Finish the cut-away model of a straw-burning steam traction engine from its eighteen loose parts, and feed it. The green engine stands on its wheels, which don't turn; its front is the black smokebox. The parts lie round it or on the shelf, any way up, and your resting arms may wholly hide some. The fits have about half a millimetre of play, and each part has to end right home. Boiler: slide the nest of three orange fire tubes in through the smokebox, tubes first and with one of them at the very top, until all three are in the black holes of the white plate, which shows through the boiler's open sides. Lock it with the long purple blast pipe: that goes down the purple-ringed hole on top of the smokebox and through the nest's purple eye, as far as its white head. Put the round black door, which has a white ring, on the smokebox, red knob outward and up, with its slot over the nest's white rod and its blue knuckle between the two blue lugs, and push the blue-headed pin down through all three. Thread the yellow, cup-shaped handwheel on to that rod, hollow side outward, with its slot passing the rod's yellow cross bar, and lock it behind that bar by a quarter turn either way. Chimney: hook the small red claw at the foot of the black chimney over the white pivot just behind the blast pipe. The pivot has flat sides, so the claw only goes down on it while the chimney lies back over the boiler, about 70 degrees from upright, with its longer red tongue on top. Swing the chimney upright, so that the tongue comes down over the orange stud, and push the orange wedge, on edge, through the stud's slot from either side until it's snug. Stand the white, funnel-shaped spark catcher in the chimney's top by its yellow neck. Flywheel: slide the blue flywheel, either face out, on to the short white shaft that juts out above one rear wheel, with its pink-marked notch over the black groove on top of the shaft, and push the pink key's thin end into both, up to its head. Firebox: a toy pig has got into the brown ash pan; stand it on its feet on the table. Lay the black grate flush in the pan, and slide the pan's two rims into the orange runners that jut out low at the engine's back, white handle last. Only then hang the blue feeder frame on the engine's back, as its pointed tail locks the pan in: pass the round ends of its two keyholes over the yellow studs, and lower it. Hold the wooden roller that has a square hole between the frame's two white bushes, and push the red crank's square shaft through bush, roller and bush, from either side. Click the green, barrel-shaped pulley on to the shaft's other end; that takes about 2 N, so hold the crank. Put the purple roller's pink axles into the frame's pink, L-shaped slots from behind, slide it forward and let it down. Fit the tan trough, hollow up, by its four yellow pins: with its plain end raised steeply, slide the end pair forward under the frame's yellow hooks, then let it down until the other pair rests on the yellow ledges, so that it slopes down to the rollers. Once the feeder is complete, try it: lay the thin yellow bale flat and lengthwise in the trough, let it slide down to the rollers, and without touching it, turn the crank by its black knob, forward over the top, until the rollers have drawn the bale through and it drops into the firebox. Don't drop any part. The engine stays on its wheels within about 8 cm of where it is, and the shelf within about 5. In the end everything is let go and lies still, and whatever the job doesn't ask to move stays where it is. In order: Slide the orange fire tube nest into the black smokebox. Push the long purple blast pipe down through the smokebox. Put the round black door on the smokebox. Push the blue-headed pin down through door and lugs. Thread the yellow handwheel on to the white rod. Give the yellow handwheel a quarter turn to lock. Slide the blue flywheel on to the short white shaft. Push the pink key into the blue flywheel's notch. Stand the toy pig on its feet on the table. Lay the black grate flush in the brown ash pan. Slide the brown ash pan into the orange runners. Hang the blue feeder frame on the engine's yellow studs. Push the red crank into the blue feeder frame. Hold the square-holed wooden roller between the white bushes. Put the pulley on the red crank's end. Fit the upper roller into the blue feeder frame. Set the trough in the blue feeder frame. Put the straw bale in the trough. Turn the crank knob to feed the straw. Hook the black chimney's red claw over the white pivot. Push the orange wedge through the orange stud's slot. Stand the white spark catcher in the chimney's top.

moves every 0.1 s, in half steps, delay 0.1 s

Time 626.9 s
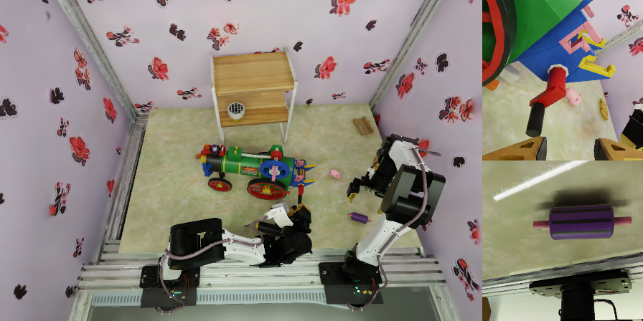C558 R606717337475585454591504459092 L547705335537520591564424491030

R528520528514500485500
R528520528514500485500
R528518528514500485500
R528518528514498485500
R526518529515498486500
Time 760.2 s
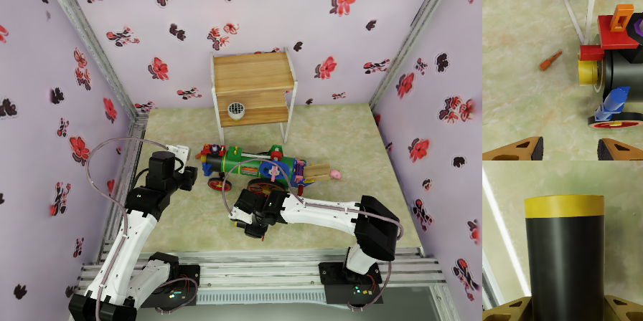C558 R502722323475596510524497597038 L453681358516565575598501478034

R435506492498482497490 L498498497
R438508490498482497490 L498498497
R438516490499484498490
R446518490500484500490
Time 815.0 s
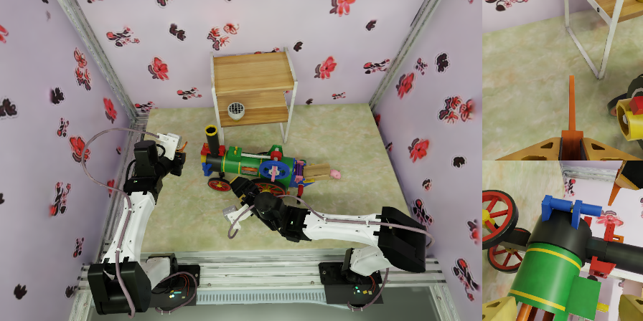C558 R492688346436528572472405512060 L446682374522553582596504472011

L526468438505466497490
L534468443507472496490
L533474450509476495490
L523484461507480496490
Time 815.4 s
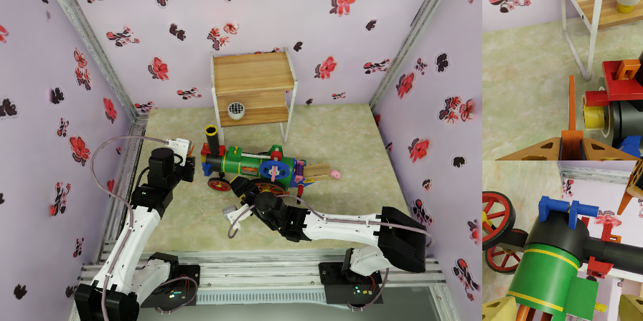C558 R492688346436527572473405512060 L457678366518551584597503478011

L516490468505484497490
L508492474507484496490
L502490480507488496490
L501488481507490496490
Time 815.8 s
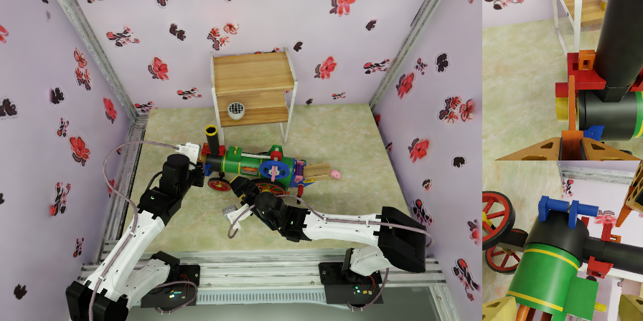C558 R492688346436527572473404512060 L463680362517552584598502479011

L499484487509490495490
L505486488509492495490
L506488490509494495490
L501488495507494496490
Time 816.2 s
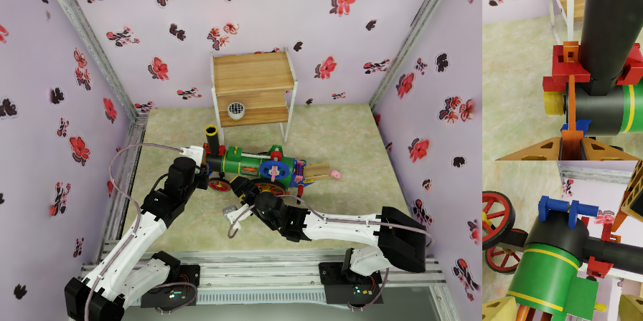C558 R492688346436527572473404512060 L465681361516552584598502480011

L502486499509494495490
L499484505510494497490
L496484509510494497490
L494482513510494497490
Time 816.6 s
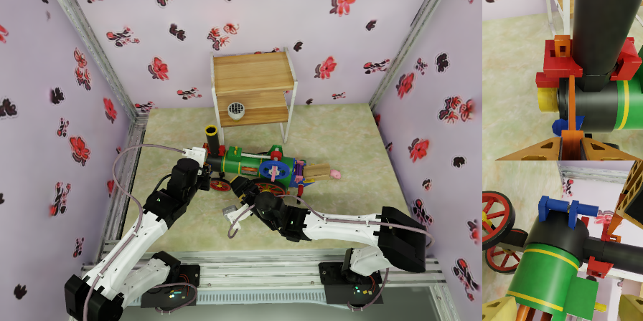C558 R492688346436527572473404512060 L466682361516553583598502480011

L495478515511494496490
L493474516511494496490
L493472516513494495490
L494468513513494495490
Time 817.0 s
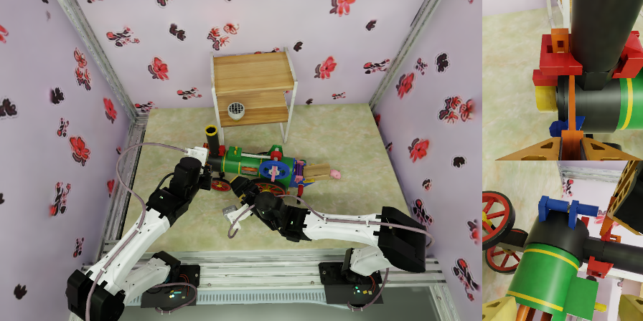C558 R492688346436527572473404512061 L467684362515555582598503480011

L493464511515494494490
L492464510515494494490
L492462510515494494490
L492462510515494494490
L491462508515494494490
L492464507515494494490
L492464507515494494490
L492464507515496494490
L492466507513496495490
L495466508513496495490
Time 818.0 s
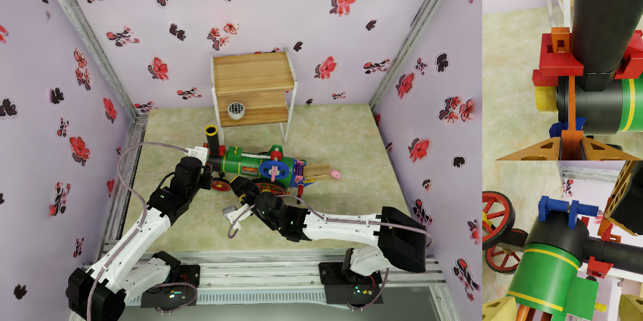C558 R492688346436527572473404512061 L466684362515555582598502481011

L498468508513498495490
L504488507
L506518499492504502490
L508532493485504506490
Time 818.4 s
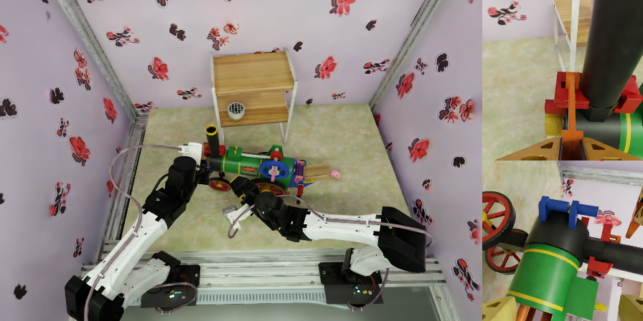C558 R492688346436527572473404512061 L465675365514543589599499484011

L507532491485504506490
L505530492485504506490
L501526490487502505490
L501520490490502503490
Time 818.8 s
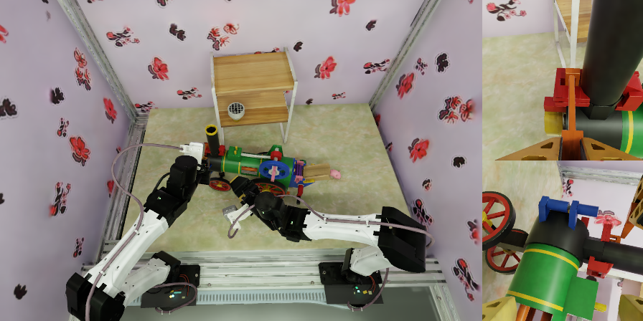C558 R492688346436527572473404512061 L465678365514547587599501484011

L502514492494504501490
L502508496
L503504498
L503502498
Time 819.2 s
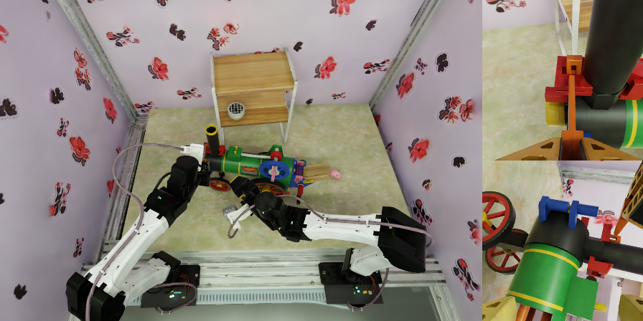C558 R492688346436527572473404512061 L465679364513549586599501484011

hold
hold
hold
hold
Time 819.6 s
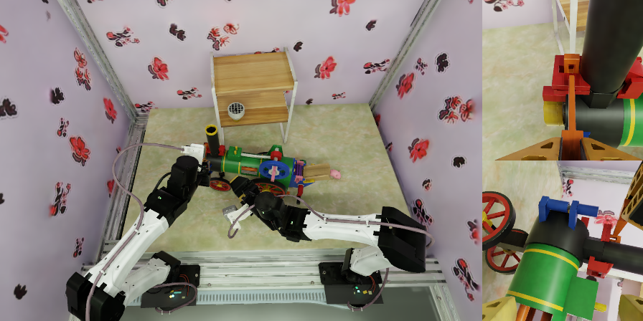C558 R492688346436527572473404512061 L465679364514549586599501483011

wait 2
L500502504
L501502509503498501490
L501502509
L501502509
L501502509
L501502509
L502502508
L502502508
L502500508
L499500505
hold
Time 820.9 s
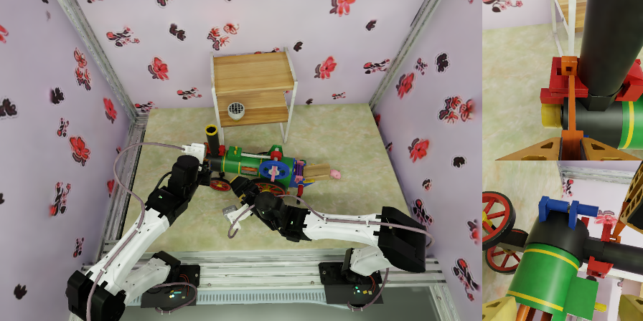C558 R492688346436527572473404512061 L466679365515549586599501483011

hold
hold
hold
hold
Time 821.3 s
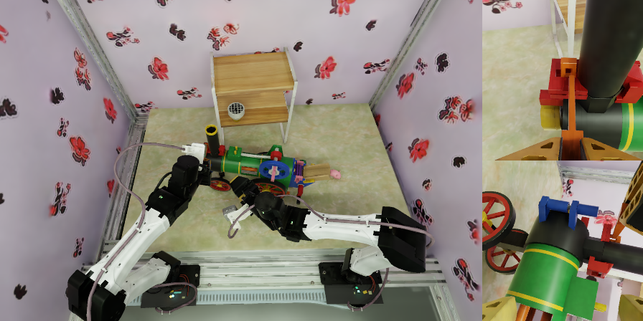C558 R492688346436527572473404512061 L466680365515548586599501483011

L496500500
L494500501
L496502500
L497500502
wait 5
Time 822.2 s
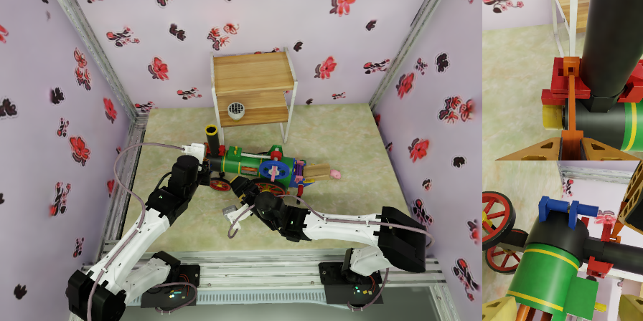C558 R492688346436527572473404512061 L465680365514549586599501483011

hold
hold
L500498500
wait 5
L501498502
hold
hold
L502498503
hold
L502498503
L502496503
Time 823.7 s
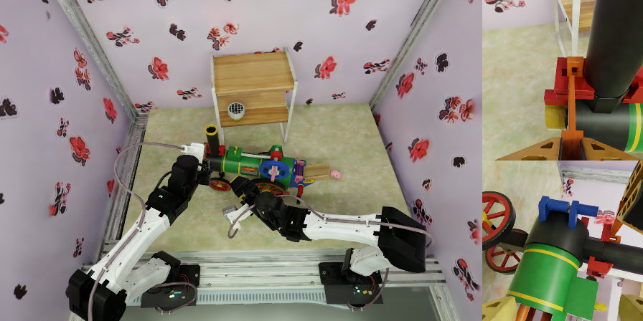C558 R492688346436527572473404512061 L465680366513549586599501484011

L502496503
L502496503
L502496503
L501496502
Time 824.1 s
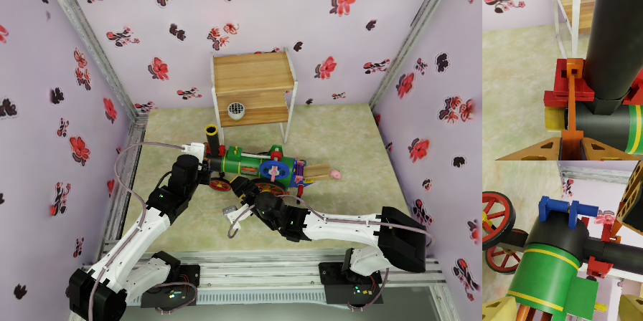C558 R492688346436527572473404512061 L465680366513549586599501484011

L501496502
L499496503
L499496503
L499498503
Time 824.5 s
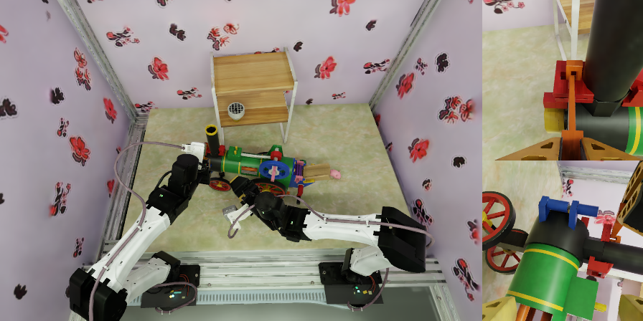C558 R492688346436527572473404512061 L465680366514548586599501484011

L501500502
L502500503
L502500503
L502500503
L502500503
L500500500
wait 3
L501498495
L502498487
L502496483
L498498485
L500498484
L498500485
L499500487
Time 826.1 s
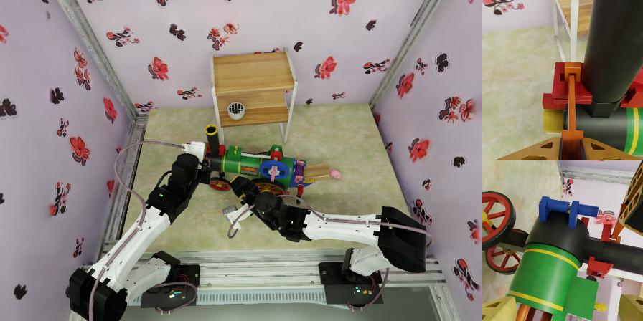C558 R492688346436527572473404512061 L465679366514548587599501483011

L497500488
L496500486
L496502489
L495506491
L494514494495498503490
L495516496495498503490
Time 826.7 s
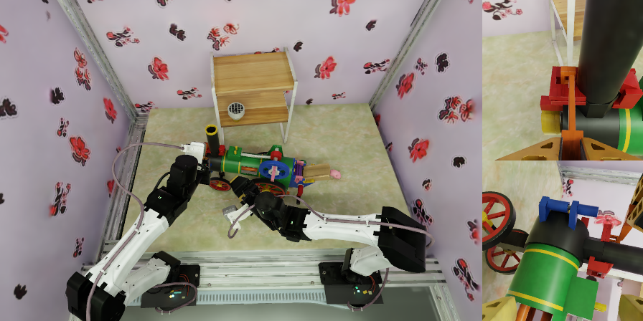C558 R492688346436527572473404512061 L466678365515547587598501482011

L496512498
L496510498
L497508499
L499508498
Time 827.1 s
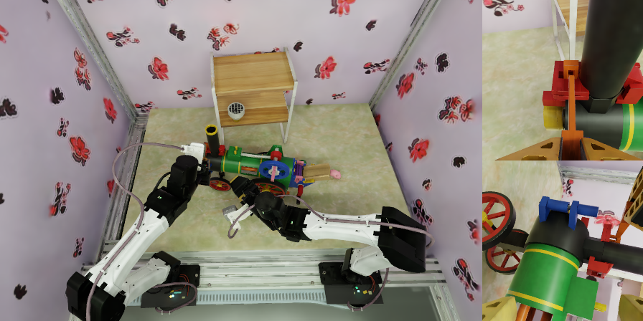C558 R492688346436527572473404512061 L465678365514548587599501483011

L500506500
L500506500
L500504500
hold
